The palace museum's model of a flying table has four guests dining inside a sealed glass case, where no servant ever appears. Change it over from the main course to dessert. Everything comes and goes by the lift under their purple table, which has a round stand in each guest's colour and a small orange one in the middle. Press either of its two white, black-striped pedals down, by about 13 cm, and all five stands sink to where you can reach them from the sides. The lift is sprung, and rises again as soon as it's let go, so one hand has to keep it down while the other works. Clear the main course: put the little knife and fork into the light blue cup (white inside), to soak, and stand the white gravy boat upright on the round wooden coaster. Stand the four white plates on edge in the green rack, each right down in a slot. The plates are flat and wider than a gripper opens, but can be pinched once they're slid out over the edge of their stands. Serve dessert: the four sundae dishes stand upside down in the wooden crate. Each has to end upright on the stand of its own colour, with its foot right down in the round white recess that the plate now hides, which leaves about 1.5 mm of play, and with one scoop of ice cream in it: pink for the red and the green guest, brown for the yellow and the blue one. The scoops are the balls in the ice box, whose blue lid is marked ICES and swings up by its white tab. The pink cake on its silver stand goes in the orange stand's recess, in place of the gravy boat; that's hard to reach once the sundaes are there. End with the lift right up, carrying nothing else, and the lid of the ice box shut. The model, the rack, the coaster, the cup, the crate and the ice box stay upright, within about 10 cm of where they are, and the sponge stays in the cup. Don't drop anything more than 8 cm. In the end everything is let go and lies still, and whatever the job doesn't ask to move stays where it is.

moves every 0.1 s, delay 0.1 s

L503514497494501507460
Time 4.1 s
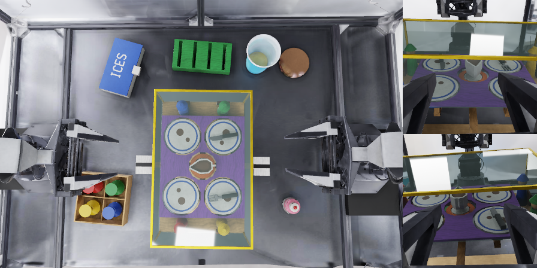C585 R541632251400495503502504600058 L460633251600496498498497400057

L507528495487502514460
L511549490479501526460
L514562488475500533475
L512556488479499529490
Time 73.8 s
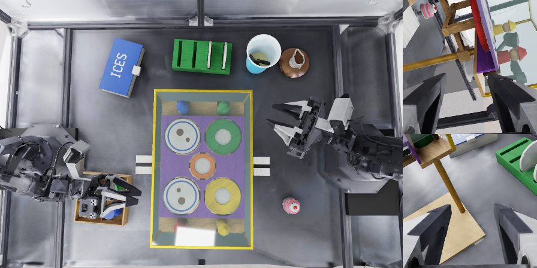C585 R542669275410524535541527587039 L464665227599509490507403475038

R486478425517461483495 L520516499478484491500
R490483433518468485495 L527507502487490493500
R491487444517475489495 L528501501495496495500
R493497467511485494495 L520496502499498497500
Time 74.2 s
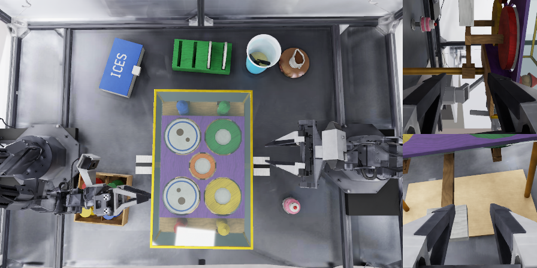C585 R538663250408538500503509600032 L469672227600503505503400500038

R494505483506492498495 L511494500
R494515495503498499495 L505493497
R495521498502500499495 L503493497
R498535499501502497495 L503493496
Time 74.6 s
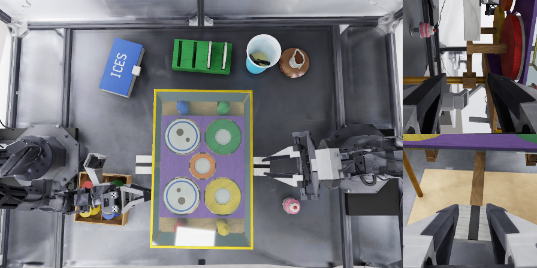C585 R536665244409541493492501600025 L472672228600502507502400501038

R499543499500503495495 L502494497
R500542499499502494495 L502496499
R502542499499501493495 L501497500
R503530499500500494495
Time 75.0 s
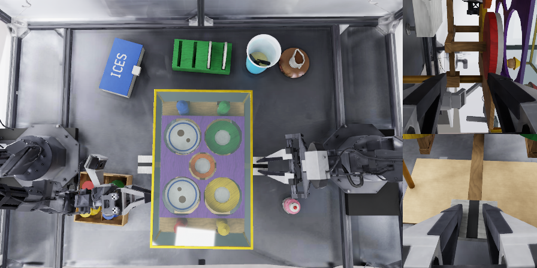C585 R535675244409542495495500600018 L473671227600501506501400501038

R503518499500499495495
R503511498500499496495
R503510498501499496495
R503510498501499496495
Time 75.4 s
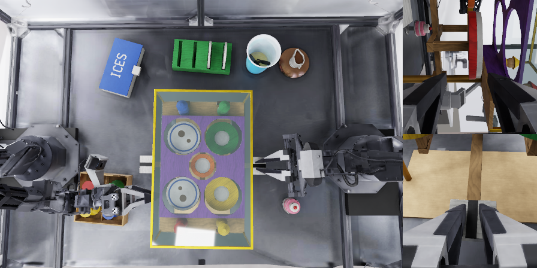C585 R535678245410543496496501600011 L473671227600501506501400500038

R503510497501498496495
R503507497501499497495
R502505498
R501503499
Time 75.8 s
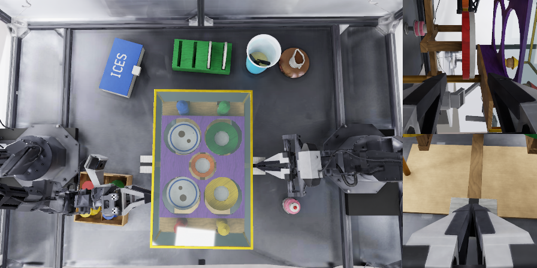C585 R535680244411546495495500600000 L473670227600501506501400501038

hold
R501500500500500500508
hold
L509500502
L517499505
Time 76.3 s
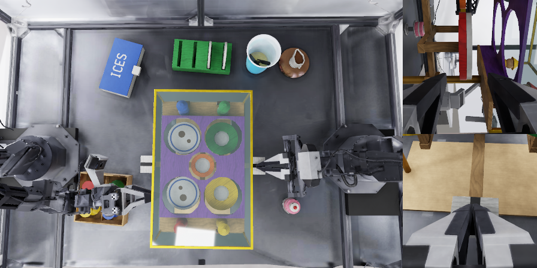C585 R536681244411546495495500600000 L474670227600500506500400501038

L525500506
L528503504
L527504501
L525504500
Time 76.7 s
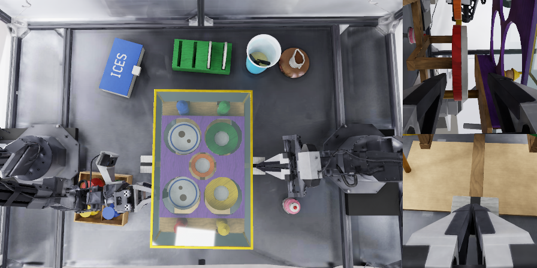C585 R536681244412546495495500600000 L482669229600500507500400500038

L515510498
L506515498
L501517498
L500517498
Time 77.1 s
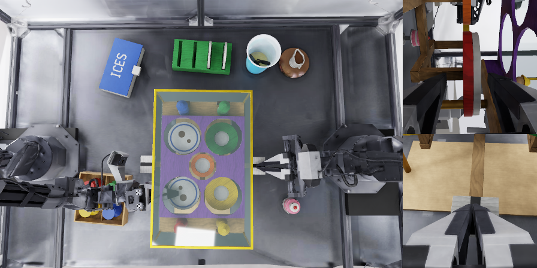C585 R536681244411546495495500600000 L486672229600500507500400500038

L500511498
L500507499
R498499500 L494505498
R498499500 L490505498
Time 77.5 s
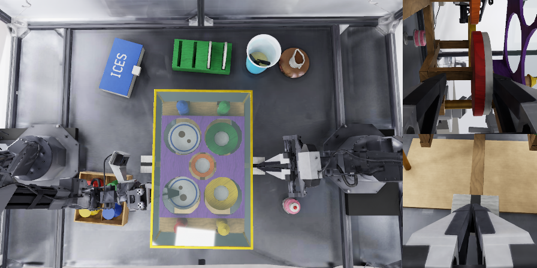C585 R536682244412547495495500600000 L487675229600499507499400500038

L485505498
L482505496
L482504497
L482504498
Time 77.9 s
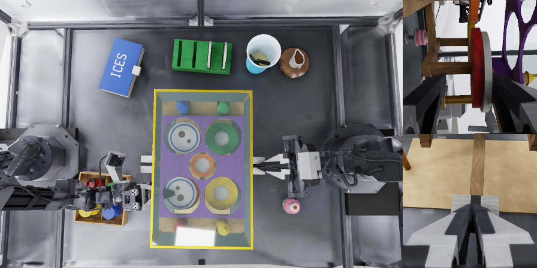C585 R536682244412547495495500600000 L483675229600499507499400500039

L487504498
L492503499
L494496499
L493488499
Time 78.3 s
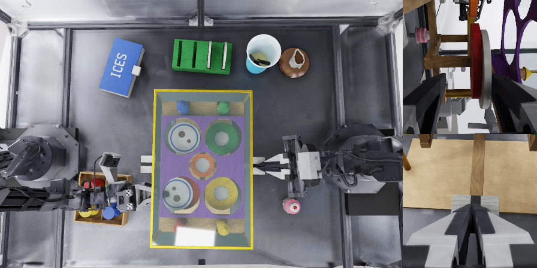C585 R536682244412547495495500600000 L480674229600499507499400501039

L492485499
L490487498
L492494498
L494499498
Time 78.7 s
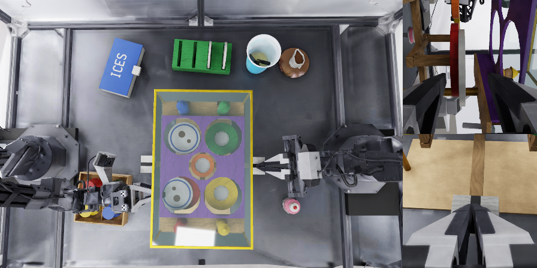C585 R536682244412547495495500600000 L479669229600499507499400501039

L496503499
L497504499
L497503498
L497503498
L498503499
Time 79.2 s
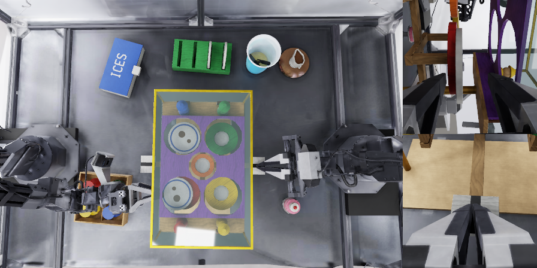C585 R536682244412547495495500600000 L478669229600500507500400501039

L499502499
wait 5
L499502500
L499502500
L499502500
hold
L500502500500500500462
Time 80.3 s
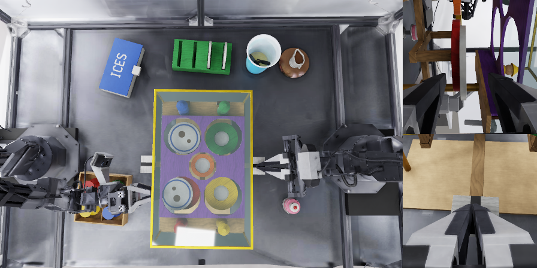C585 R536681244412547495495500600000 L477669228600500506500400500039

L500501500500500500462
L500501500499500500476
hold
hold
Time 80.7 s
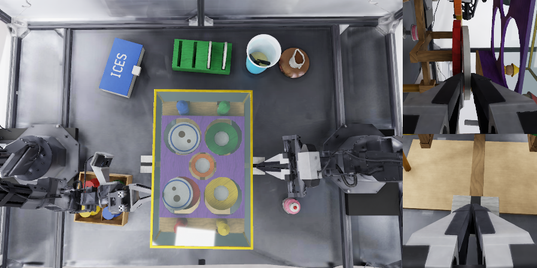C585 R536681244412547495495500600000 L477670228600500506500400501006

hold
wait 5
L492498499
L485495499
L465493497
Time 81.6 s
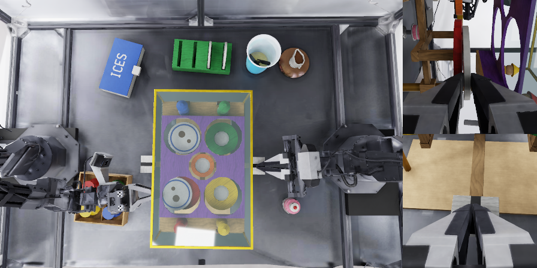C585 R536681244412547495495500600000 L476670228600501506501400501005

L449492496
L449489516497494498496
L456487539494487498496
L475490566491479500496
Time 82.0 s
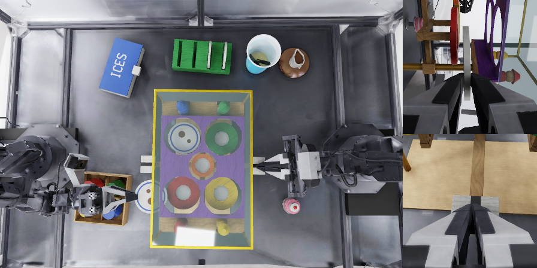C585 R536681244412547495495500600000 L460667230600501509500400504005

L488494575488476501496
L495502581486473504496
L496508580485473507496
L502512568484478510496
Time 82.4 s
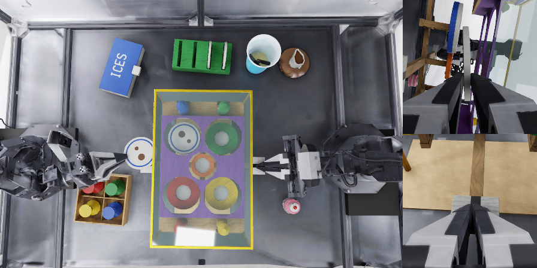C585 R536681244412547495495500600000 L456666255593507536500402520005

L507512558483483511496
L519508547483490511496
L528504541483495511496
L538500539485503514496
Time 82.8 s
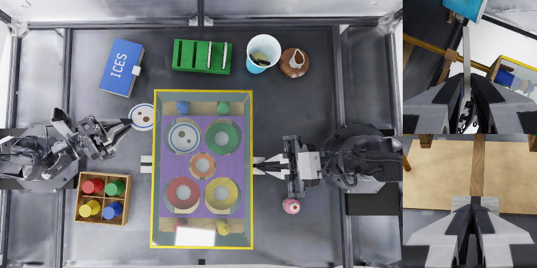C585 R536681244412547495495500600000 L458671276581530550508409541005

L545497540487509517496
L545496546490517522496
L544496551491522526496
L533498555495525530496
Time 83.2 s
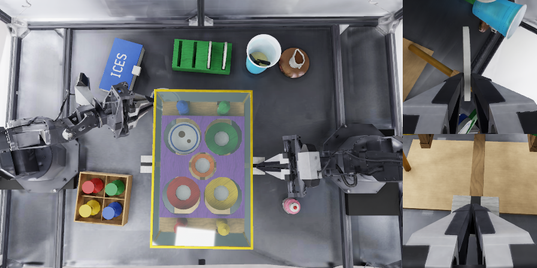C585 R536681244412547495495500600000 L473673289576556533535422553005

L522502557499527532496
L514503558503527534496
L510503559507526535496
L513499557513524534496
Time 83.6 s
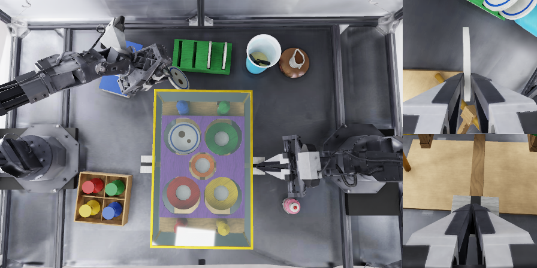C585 R536681244412547495495500600000 L481677307553584509578447535005

L518496555517523533496
L530489546521521529496
L541484534524520525496
L535492519518515517496
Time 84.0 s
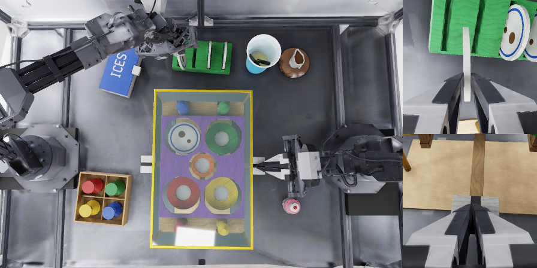C585 R536681244412547495495500600000 L487680324518597517598481504005

L523502509510509510496
L510504507504503504496
L503501508502500501496
L503493507
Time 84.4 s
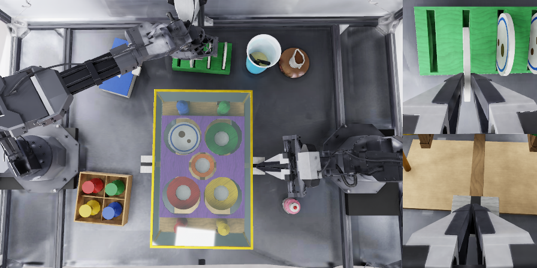C585 R536681244412547495495500600000 L494686325505597525600497491005

L503488506502499498496
L503485506502499497496
L503484506502499497496
L503483506502499497496
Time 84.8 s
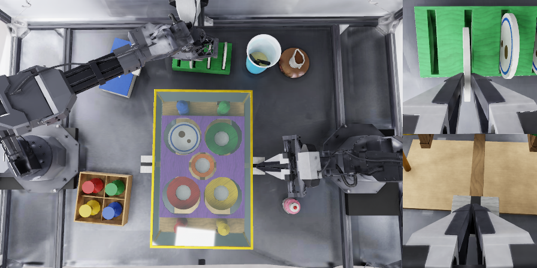C585 R536681244412547495495500600000 L494687325504597524600498491005

L503483506502499497496
L502486505502500497496
L501490504
L501491503
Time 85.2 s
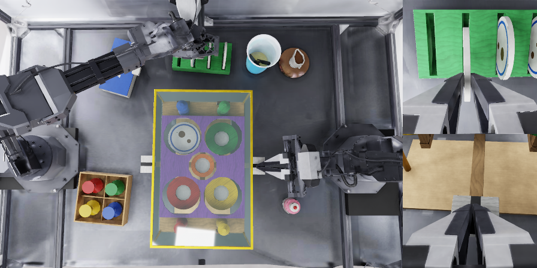C585 R536681244412547495495500600000 L495686326505597525600497491005

L501491501
L501492501
L501495500
L500498501
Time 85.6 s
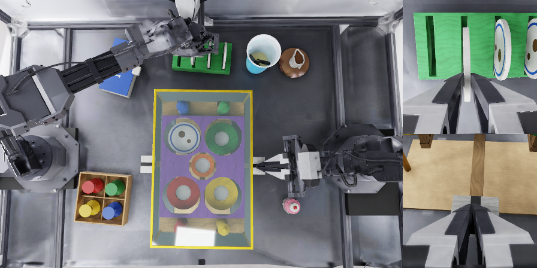C585 R536681244412547495495500600000 L495684327506596526599496491005

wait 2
L501501502501500500496
L501501505503500500496
L501504506503500501496
L501507505
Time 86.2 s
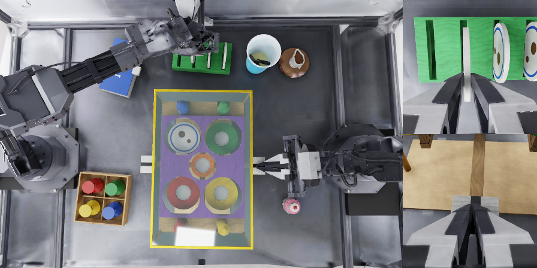C585 R536681244412547495495500600000 L495683328507596528599496490005

L501510503
L500514501500500502496
L499516500
L498519499498500504496
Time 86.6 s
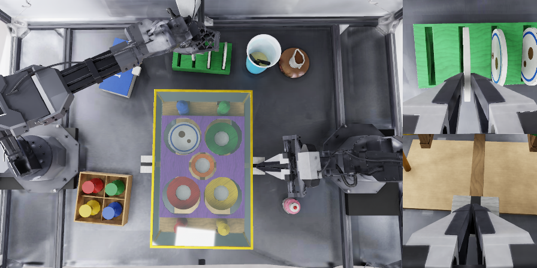C585 R536681244412547495495500600000 L496683329508595530599495489005

L497522498498499504496
L498522498498499504496
L498521498498500504496
L497522498497500504496
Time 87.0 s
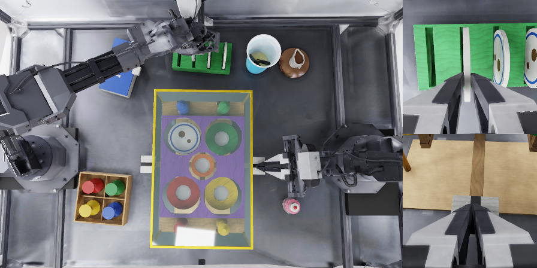C585 R536681244412547495495500600000 L495685329506595530599496490005

L498521498497499504496
L498522498498499504496
L499521499498500503496
L500519499
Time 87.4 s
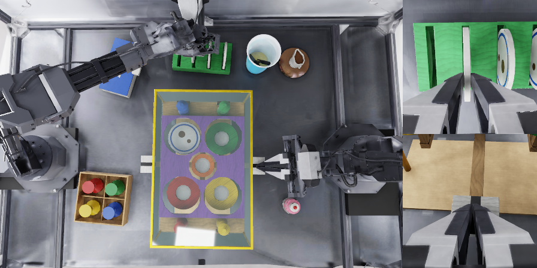C585 R536681244412547495495500600000 L495688329505596529599498490005

L500520499
L500521499
L499520499
L498517499
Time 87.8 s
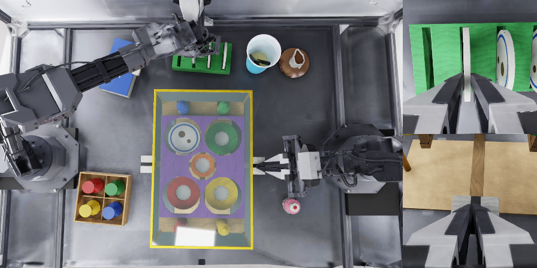C585 R536681244412547495495500600000 L496690330505596528599498489005

L499516498
L499516497498500503496
L499515497498500503496
L499510497
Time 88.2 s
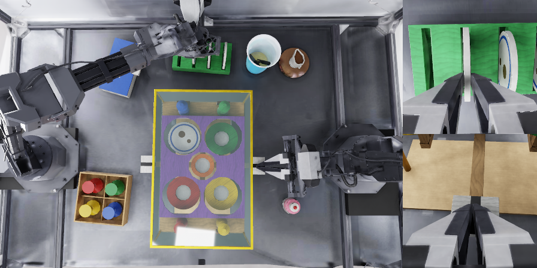C585 R536681244412547495495500600000 L496692330504596528599499489005

L500505498
L500503499
L499503499
hold
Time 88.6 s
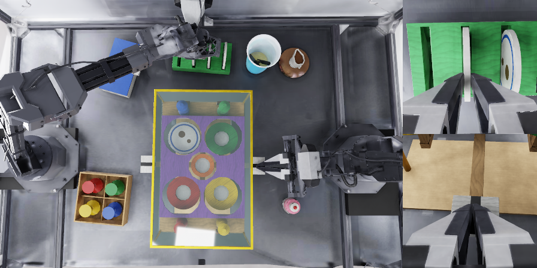C585 R536681244412547495495500600000 L496694329503596527599500489005

hold
hold
R500510500500500499500 L499500500500500500516
R500521501500500497500 L499500500500500500516
R502527500500500496500 L500500500500500500512
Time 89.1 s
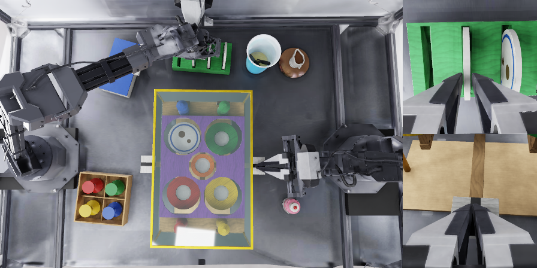C585 R535682244411546495495500600000 L495694329503596527599500490013

R504528501500500496500
R505520501500500496500 L500486495501500499500
R505512501 L499472492
R506508501 L495468484504498489518
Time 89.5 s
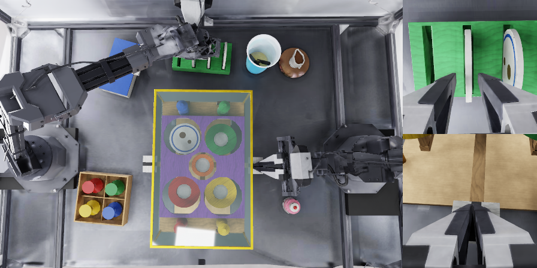C585 R534688244412548495494500600000 L495693329502596527599501490020

R506507501 L492466478508497479518
R506507501 L490476480510497471511
R506506501 L488487482510498468500
R506506501 L486496482508499464500
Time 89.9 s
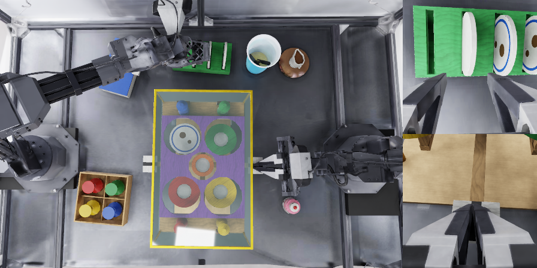C585 R534689244413548495494500600000 L491686323523591535597478494038

R504504501 L485499482507500461500
R503503501 L482498476504502458500
R501502501 L481497469502505456500
L478493455497510456500
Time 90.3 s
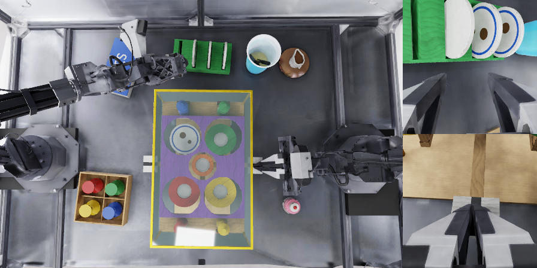C585 R535690244413550495494500600000 L486686315562568540576436491038

L477490444494514457500
L474487432491518461500
L472486426489520463500
L469487424487521469500
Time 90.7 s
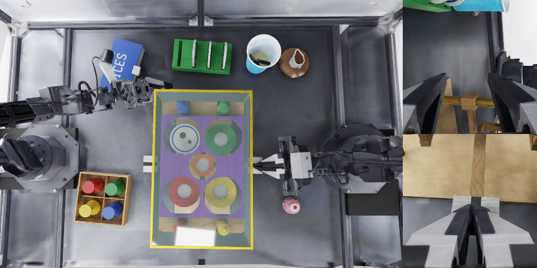C585 R536690244413550495494500600000 L479682296593530522533406489038

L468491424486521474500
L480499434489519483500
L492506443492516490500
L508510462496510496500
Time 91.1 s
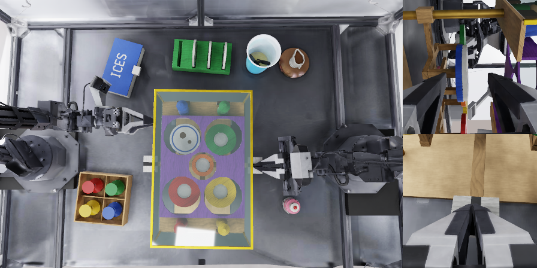C585 R536690244413550495494500600000 L471677272600502495502400498038

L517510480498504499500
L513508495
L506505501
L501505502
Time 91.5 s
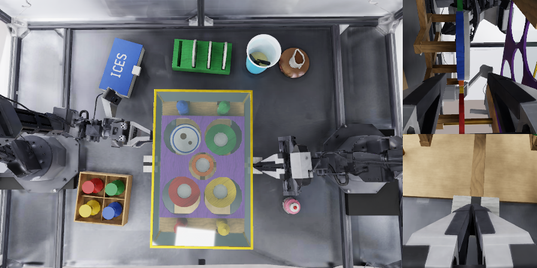C585 R536690244414550495494500600000 L475679263599499487499400501038

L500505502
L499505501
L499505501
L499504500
